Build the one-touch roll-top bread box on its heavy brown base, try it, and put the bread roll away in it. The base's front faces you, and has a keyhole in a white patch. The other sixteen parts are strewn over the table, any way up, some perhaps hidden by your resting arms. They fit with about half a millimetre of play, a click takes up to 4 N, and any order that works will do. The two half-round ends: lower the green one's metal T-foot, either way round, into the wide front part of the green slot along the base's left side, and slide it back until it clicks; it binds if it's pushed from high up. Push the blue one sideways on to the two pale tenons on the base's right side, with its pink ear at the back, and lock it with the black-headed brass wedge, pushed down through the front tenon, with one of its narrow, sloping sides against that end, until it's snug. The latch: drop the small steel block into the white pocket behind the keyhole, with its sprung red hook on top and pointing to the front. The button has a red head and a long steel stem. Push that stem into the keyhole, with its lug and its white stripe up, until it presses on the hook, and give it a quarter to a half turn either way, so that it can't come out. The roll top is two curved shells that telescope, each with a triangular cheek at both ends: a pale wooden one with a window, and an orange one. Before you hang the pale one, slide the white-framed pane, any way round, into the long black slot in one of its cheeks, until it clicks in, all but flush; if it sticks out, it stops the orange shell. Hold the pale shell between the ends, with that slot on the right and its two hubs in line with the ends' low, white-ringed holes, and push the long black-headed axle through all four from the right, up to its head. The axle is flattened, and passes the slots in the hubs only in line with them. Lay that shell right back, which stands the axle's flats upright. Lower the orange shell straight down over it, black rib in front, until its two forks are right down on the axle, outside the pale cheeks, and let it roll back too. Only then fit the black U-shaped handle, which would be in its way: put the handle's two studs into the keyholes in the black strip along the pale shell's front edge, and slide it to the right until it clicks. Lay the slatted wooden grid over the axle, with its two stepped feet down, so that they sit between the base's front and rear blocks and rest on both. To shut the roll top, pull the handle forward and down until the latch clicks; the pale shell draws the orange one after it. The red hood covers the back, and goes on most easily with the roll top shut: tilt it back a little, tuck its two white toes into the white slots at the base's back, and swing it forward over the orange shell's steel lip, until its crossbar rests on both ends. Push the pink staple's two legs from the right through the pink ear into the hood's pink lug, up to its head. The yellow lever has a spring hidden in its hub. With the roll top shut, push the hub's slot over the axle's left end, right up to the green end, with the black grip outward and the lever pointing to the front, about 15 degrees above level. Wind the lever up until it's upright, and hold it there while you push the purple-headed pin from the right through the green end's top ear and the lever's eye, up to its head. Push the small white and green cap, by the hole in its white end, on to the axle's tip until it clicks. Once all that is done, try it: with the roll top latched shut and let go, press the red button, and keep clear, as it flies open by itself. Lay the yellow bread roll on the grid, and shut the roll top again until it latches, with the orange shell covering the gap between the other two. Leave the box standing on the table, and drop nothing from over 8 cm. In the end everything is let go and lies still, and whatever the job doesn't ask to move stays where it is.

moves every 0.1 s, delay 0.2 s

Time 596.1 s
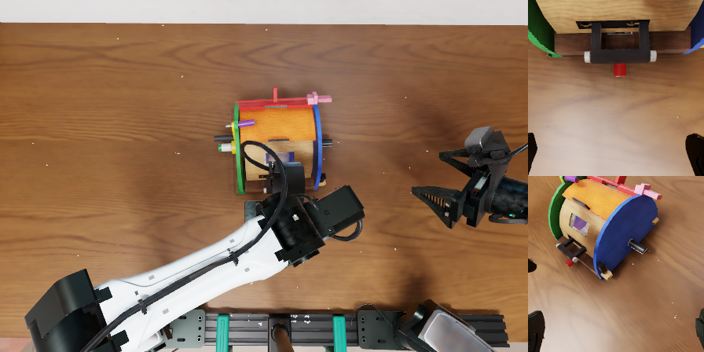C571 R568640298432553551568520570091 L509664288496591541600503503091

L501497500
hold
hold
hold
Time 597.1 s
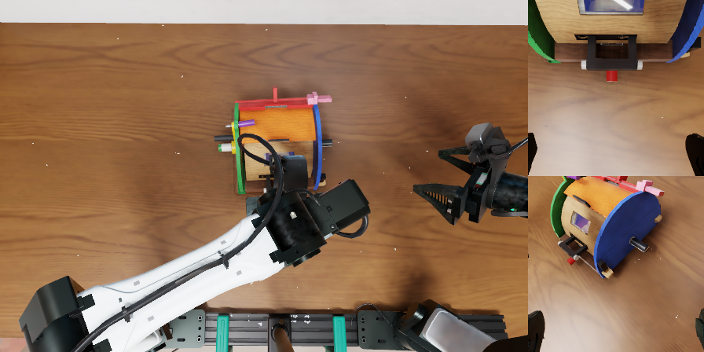C571 R569641300429553547565523572091 L510656289500590543600498504091

R503517530506482492460 L500464510497512498460
R501523531506482492460 L495471512495515499460
R498525532506482492460 L493480512493517501460
R496526532506482493480 L492487511492519503480
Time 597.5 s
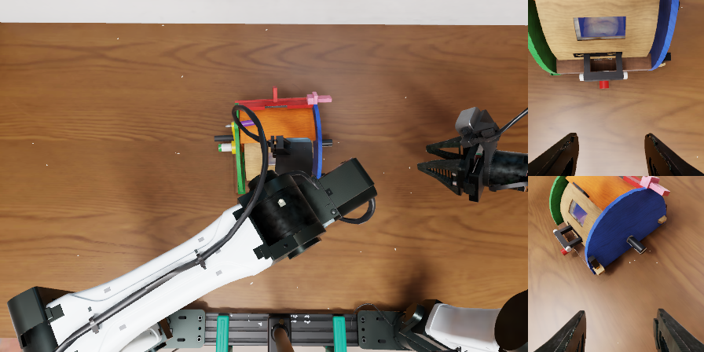C571 R570646308425555536553519583031 L511644291505590543600495498031

R493529530506483493500 L493493510492520502500
R491531529506483494500 L495499510492520502500
R489532527505483494500 L494504509491520503500
R494524521504488495500 L498506507492517503500
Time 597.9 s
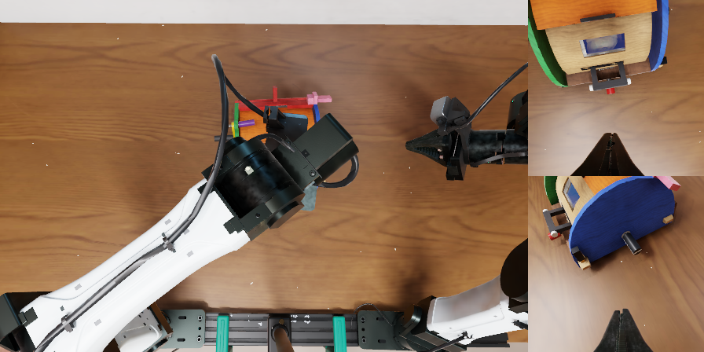C571 R567655317422558524538513592000 L507637295510592538599495485000

R492525519505488495500 L498509508492517502500
R489527521505488495500 L497511509492518502500
R484534523505486496500 L494511512491519501500
R488528517503489497500 L498510509492516501500
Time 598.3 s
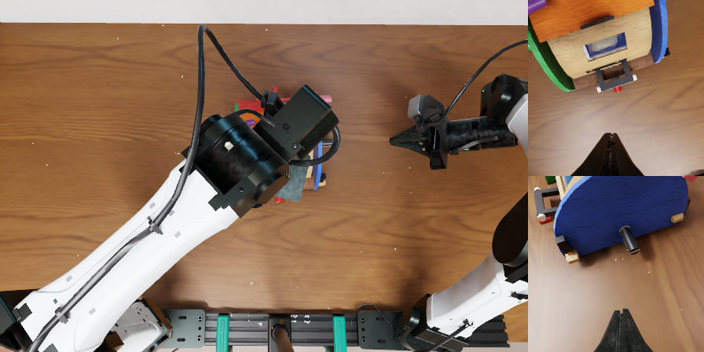C571 R563664323421560516526509596000 L504635298513594532596496471000

R488528515503489497500 L498511509493516500500
R485529516504488496500 L497512509493518499500
R480535517504487496500 L494512512492519498500
R484529512503489497500 L497512509493516498500
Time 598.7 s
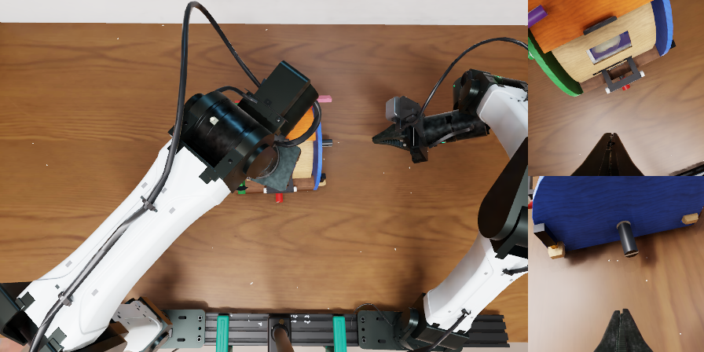C571 R558673328421561508514506599000 L501636301515595526591496459000

R484528510503490497500 L497513511493518497500
R481528512504490497500 L494514513493521495500
R483526511503492497500 L494513513493519495500
R480520506501493498500 L492515514494522493500
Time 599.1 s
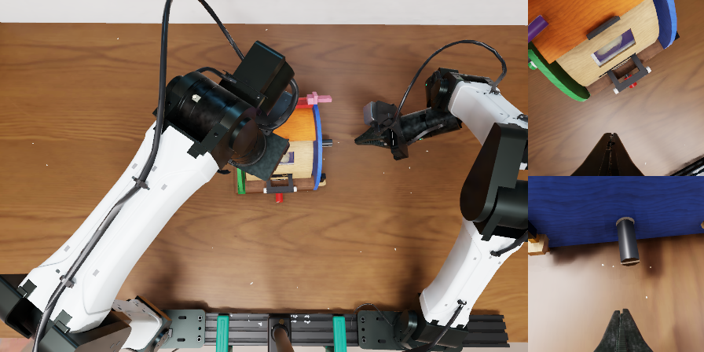C571 R551682331422563500503503600000 L498637305519596520585493448000

R481512505501496498500 L492515516495525491500
R487507505 L487517520496527489500
R493506502 L487519521497529487500
R499506501 L487519520499529484500
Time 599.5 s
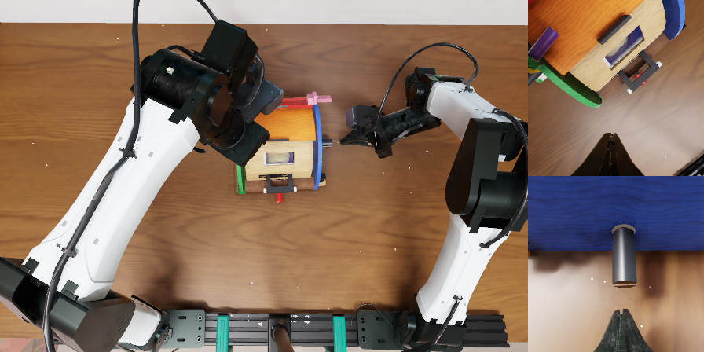C571 R544687333423564497496499600000 L492640311526596512575488435000

R501506501 L487519520501529482500
R501506501 L487519520504528480500
R501505501 L486520521506527479500
R501505501 L485522521509525478500
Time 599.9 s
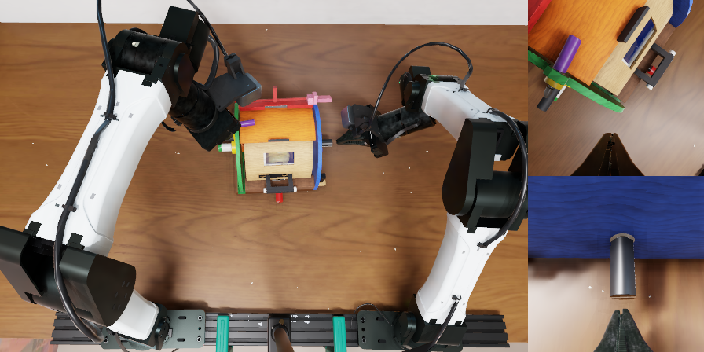C571 R543687333423564497495500600000 L484645318538592504557480420000

R501503502 L484524521510524477500
R500501502 L484527518511522476500
R500499503 L483530516512520476500
R500498502 L483533514514518476500
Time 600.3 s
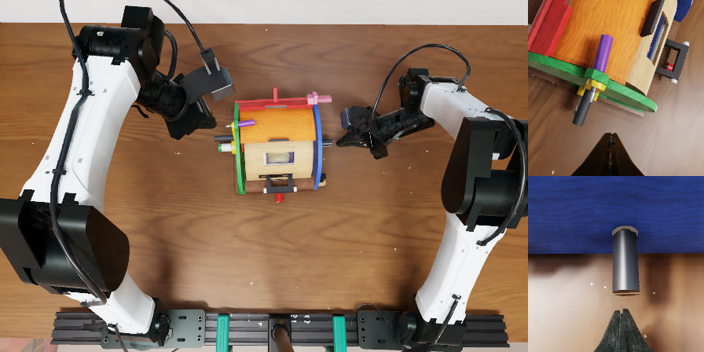C571 R543689332424564496495502600000 L476650325553585503536480409000

R500499502 L482534513515516476500
L484538510515514476500
L486542508516512476500
L493534504512509479500
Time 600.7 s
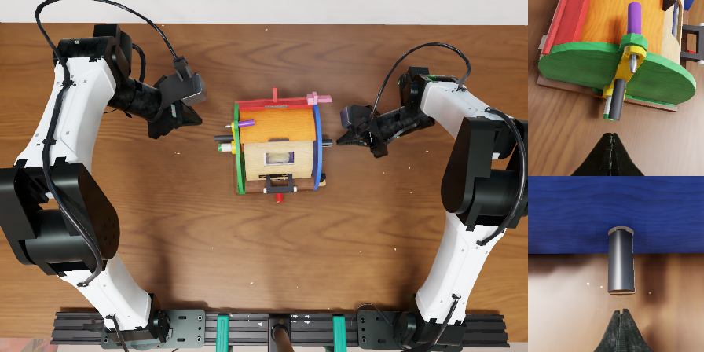C571 R543689333424565496495501600000 L467659331567574505519489403000

L499535499509507481500
L503538498509506481500
L504542495506505482500
L502534494503503484500
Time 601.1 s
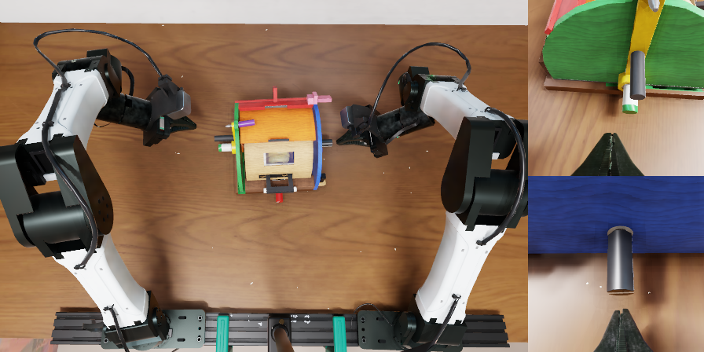C571 R543689333424565496495501600000 L464670334577563507509500400000

L506527492501501487500
L509522493501501488500
L510523490498501489500
L511523489497501489500
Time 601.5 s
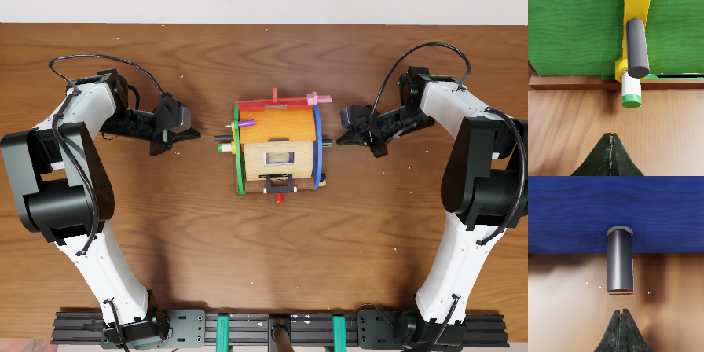C571 R543689333424565496495501600000 L464679333582556506505504400000

L510521490497500490500
L509516491497500491500
L511513492497500491500
L514512492497500492500
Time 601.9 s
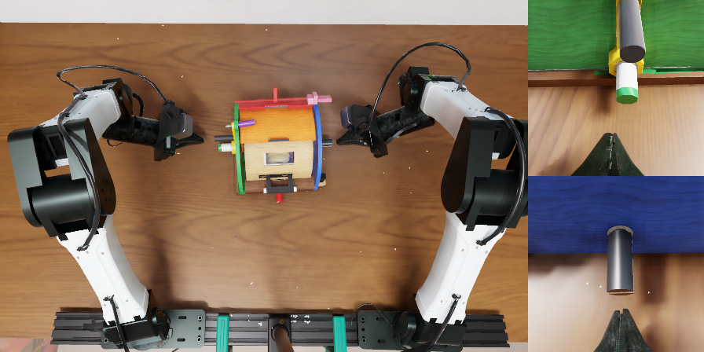C571 R543689333424565496495501600000 L465684332584554505504503400000

L515512491496500492500
L516512490495499492500
L514511491495499492500
L511509491494498492500
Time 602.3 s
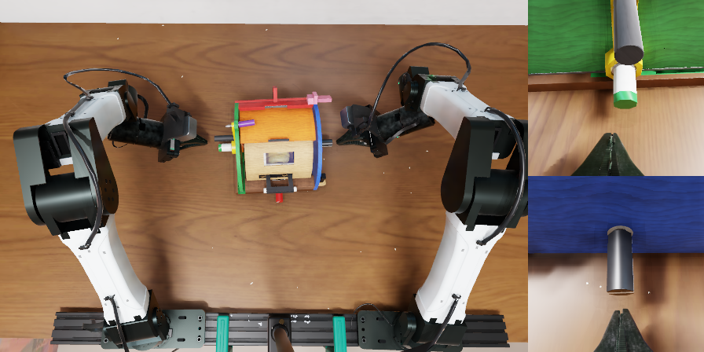C571 R543689333424565496495501600000 L467685332584554505503505400000

L509507492495498492500
L507506492495498492500
L507505492495499492500
L507505493496499492500
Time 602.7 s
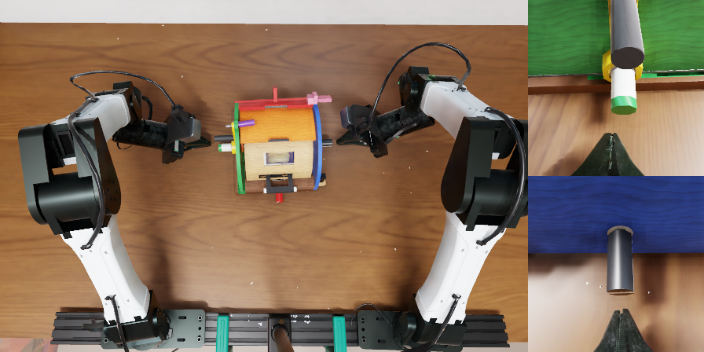C571 R543689333424565496495501600000 L469687332584553505503504400000

L506505494496499492500
L505506493496499493500
L504504495498499495500
L502501498
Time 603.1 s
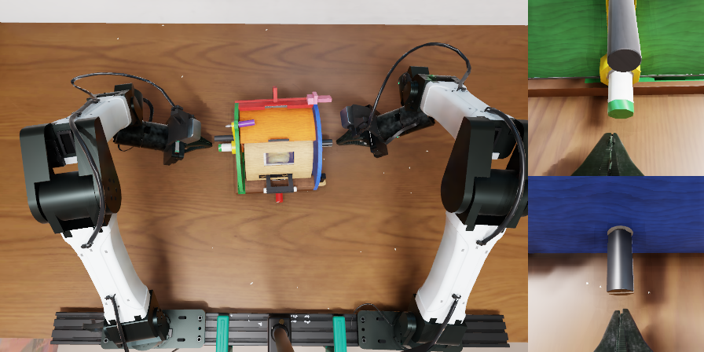C571 R543689333424565496495501600000 L470687331586550504504502400000

hold
hold
hold
hold
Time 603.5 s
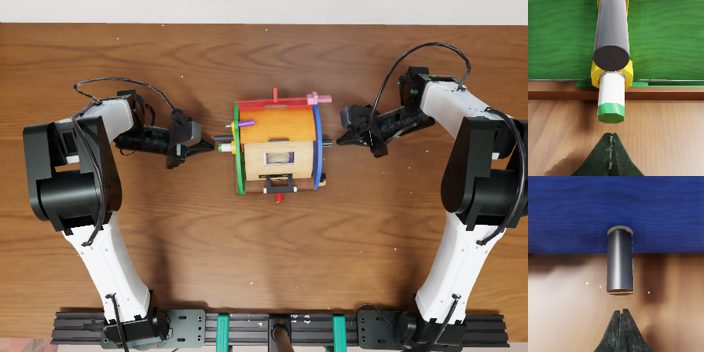C571 R543689333424565496495501600000 L471688330588547504505500400000

hold
R497499499 L501501500
R495499499 L503501500
R493499499 L505500500
R491499497 L507499499
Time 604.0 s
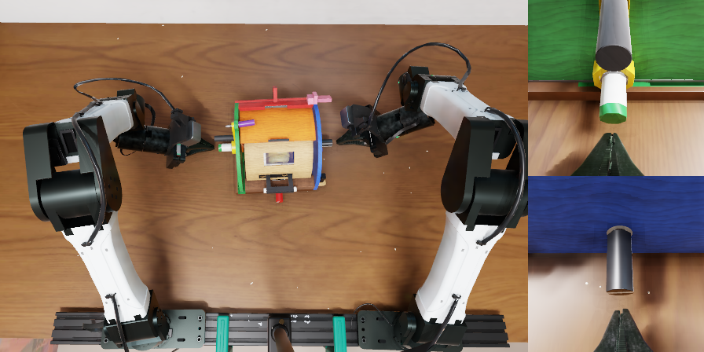C571 R543689333424565496495500600000 L471688330588547504505501400000

R491499496 L508498499
R491499495 L508497499
R491498494 L507496500
R491498493 L507495501
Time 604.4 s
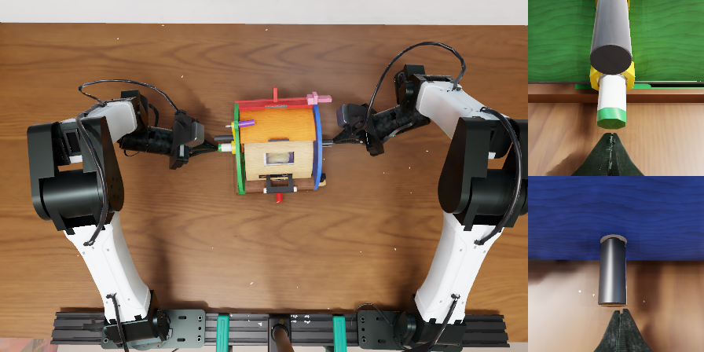C571 R541689334424565497495499600000 L472689330588547504504500400000

R492498492 L505494501
R492497492 L505493500
R492497491 L505492500
R493496491 L505492500
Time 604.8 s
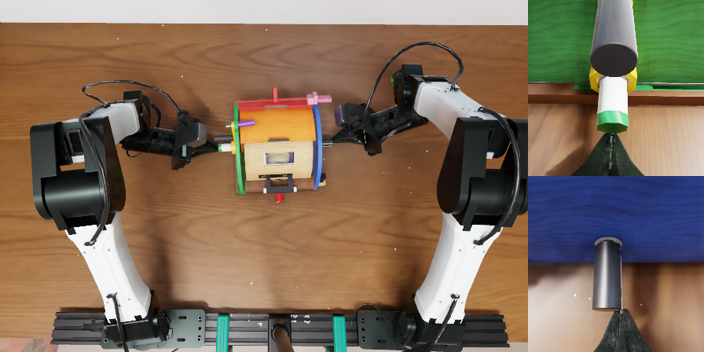C571 R541689335424565498496499600000 L473690330588547504505499400000

R493496491 L505492500
R493496491 L505492500
R493495493 L505492500
R493494495 L505492500
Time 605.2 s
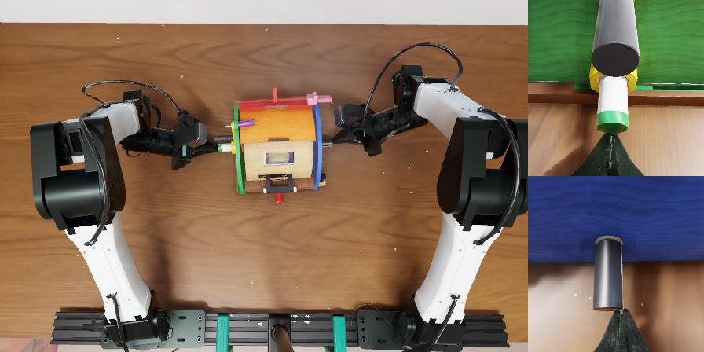C571 R541690335424565498497500600000 L473690330588547504506498400000

R493493497 L504493501
R493494498500499503500 L504494501
R493494499500499503500 L504494501
R493494499500499503500 L504495501
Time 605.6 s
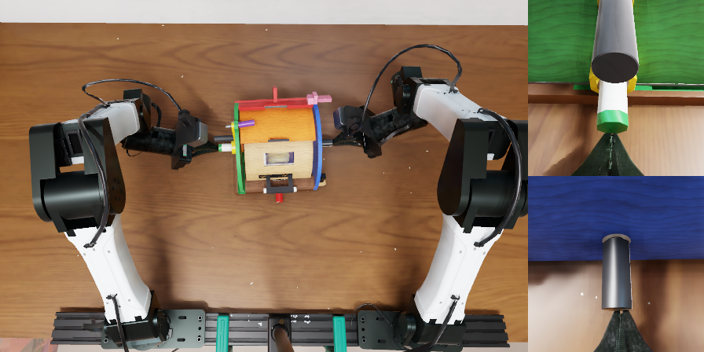C571 R541690334426567497497501600000 L473689330587549504505499400000

R494494499500499503500 L504495501
R494494499500499503500 L504495501
R494494499500499503500 L504495501
R494494499500499504500 L503496501
R494494499500499504500 L503496501
R494494499500499503500 L503496501
R494494499500499503500 L504496501
R494494499500499503500 L503496501
R494494499500499504500 L503496501
R494494499500499504500 L503496501
R494494499500499503500 L503496501
R494494499500499503500 L500496501
R494493499500499504500 L497496502
R494492499500499503500 L495496502
R494492499500499504500 L496496503
R494493499500499504500 L496496505
R494493500501499504500 L496497505
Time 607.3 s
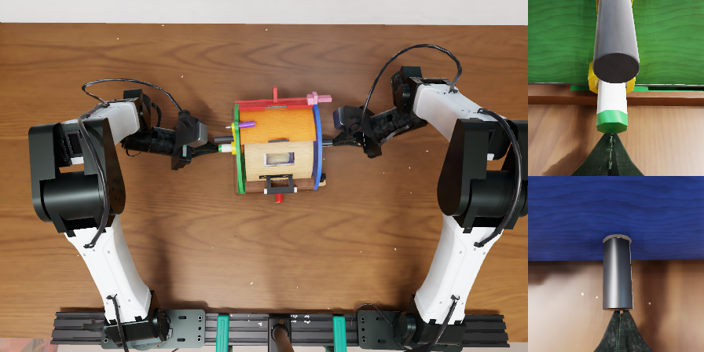C571 R541690333426567497496501600000 L473689329587549503505499400000

R494493500501499503500 L496497505
R494493500500499504500 L496497505
R494493500501499503500 L496497505
R494493500501499503500 L496498505
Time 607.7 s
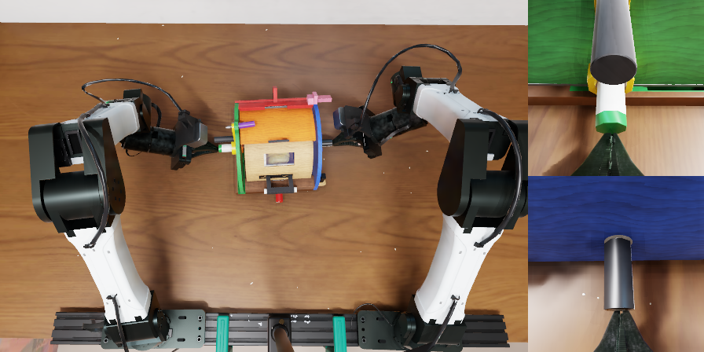C571 R540690333426567497496501600000 L473689329587549503504499400000

R494493500501499503500 L497499505
R495493501501500503500 L497500503
R495494501501500503500 L498502501
R495494501501500503500 L498504500
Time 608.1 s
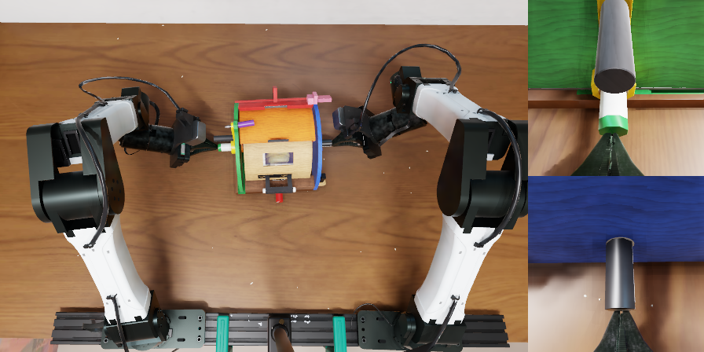C571 R540690333426567496496501600000 L473687330588548504504501400000

R495494501501500503500 L498505500
R495494501501499503500 L498505500
R495494501501499503500 L498505499
R495494501501500503500 L498505499
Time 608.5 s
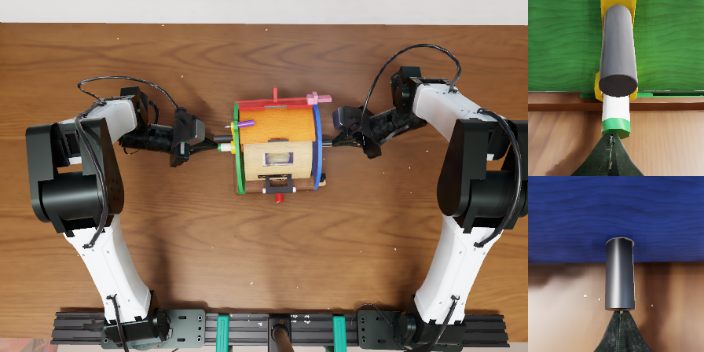C571 R540690333426567496496501600000 L473687330588547505504502400000

R495494501501500503500 L498505499
R495494501501500503500 L498505499
R495494501501499504500 L498505499
R495494501501499504500 L498504499
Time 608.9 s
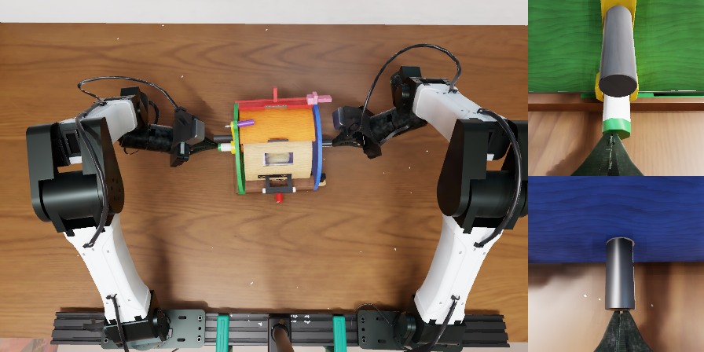C571 R540690333426567496496501600000 L473687331589546505505501400000

R495494501501500503500 L498504499
R495494501501500503500 L498503499
R502494502501500503500 L492503499
R509494502501501503500 L487503498
R514494503501501503540 L483503498500500502540
R519494506502501503540 L479502500502499502540
R527491511505501502540 L473496501503499503540
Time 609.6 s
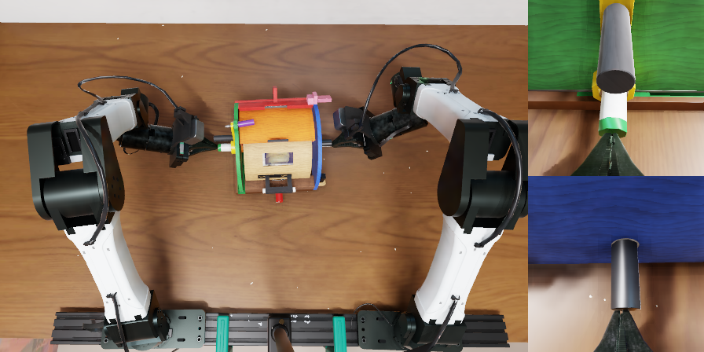C571 R540689331425566494496504600009 L472687330589546503504498400009

R536488515506501500540 L469491500503500503540
R545488516506502497540 L466487500504501504540
R553491517507503495523 L464487500505502504523
R545500514506502494508 L473494499505502504507
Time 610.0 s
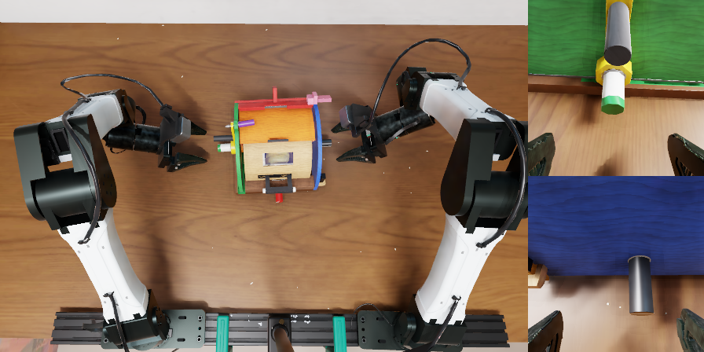C571 R542683330421560492494505600076 L465684329589545504506495400077

R534508512505501493500 L483501499506502505500
R526513509503501493500 L492505497504502504500
R525515507501501493500 L494505496501502504500
R525515507501502493500 L495504496501502504500
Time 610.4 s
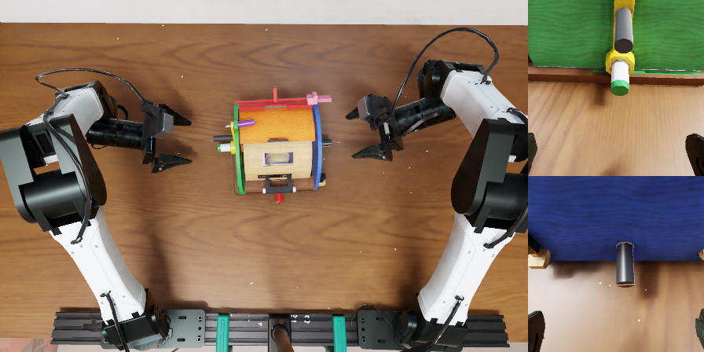C571 R548678332420560495495501600091 L459680330589545505506499400091

R525515507501502493500 L495504497501501503500
R522516505500502493500 L495503497
R516515503499501494500 L496502498
R509511500499500496500 L497501498
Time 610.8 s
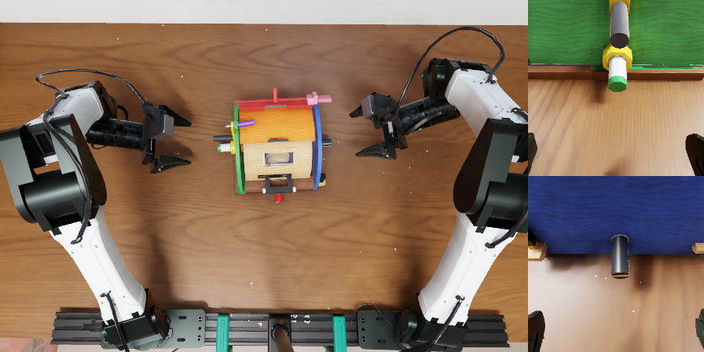C571 R551679333421561497496499600091 L458681330589546504505500400091

R504506500
R502502501
hold
hold
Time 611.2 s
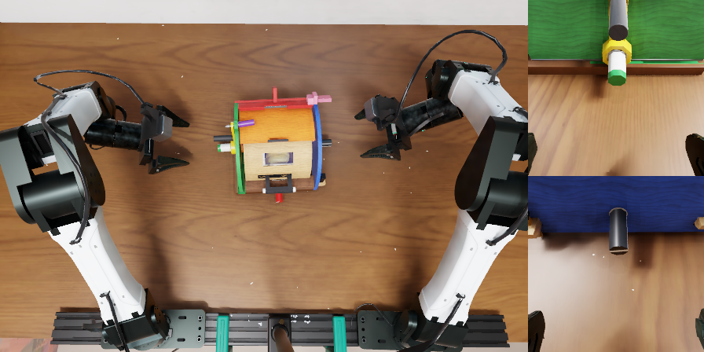C571 R554682334424564497496500600091 L457682330588547504505500400091

hold
hold
hold
hold
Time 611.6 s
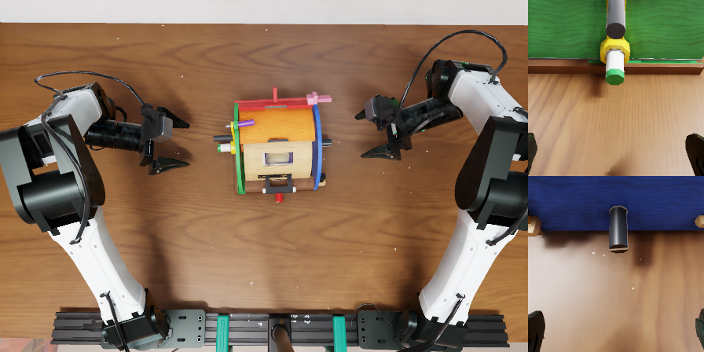C571 R554682334424565497496500600091 L458682329588547504505500400091

hold
hold
hold
hold
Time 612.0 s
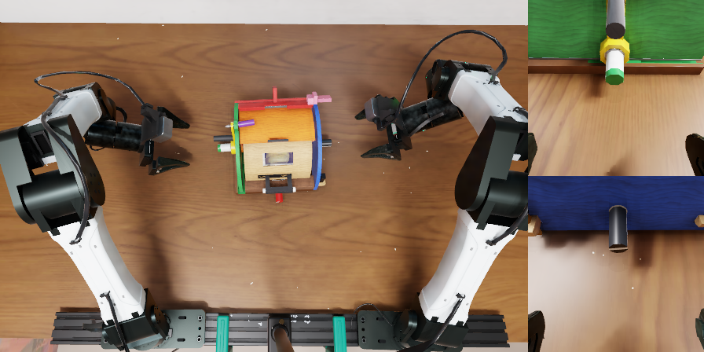C571 R554682334424565497496500600091 L458682329588547504505500400091

hold
hold
hold
hold
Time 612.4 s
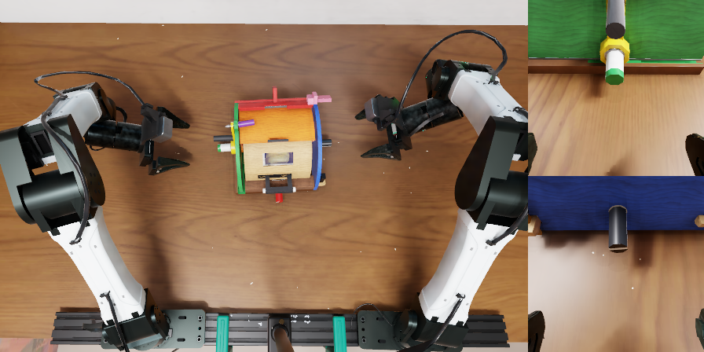C571 R554682334424565497496500600091 L458682329588547504505500400091

hold
hold
hold
hold
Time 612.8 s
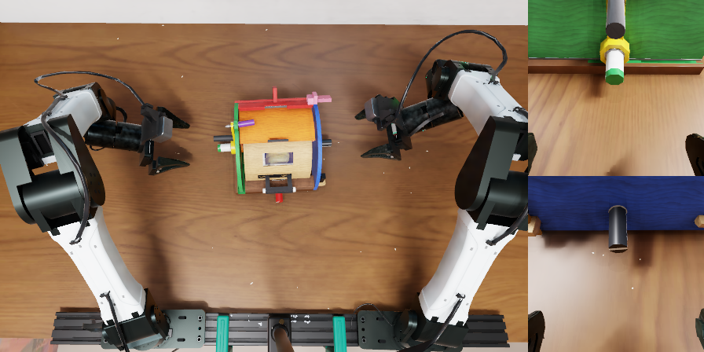C571 R554682334424565497496500600091 L458682329588547504505500400091

done
